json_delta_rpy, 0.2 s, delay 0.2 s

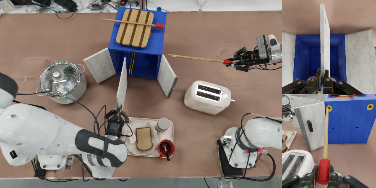R 375 -443 256, 11 81 -57, 99 -14 -1, 22. L 158 139 176, 94 -14 -29, 15 99 0, 6. Camera -89 23 1036, 35 0 -94, -1 -100 0

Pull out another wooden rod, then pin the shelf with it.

{"right": {"position": {"x": -0.1, "y": -0.4, "z": 0.2}, "grip": 0.00}, "left": {"grip": 0.00}}
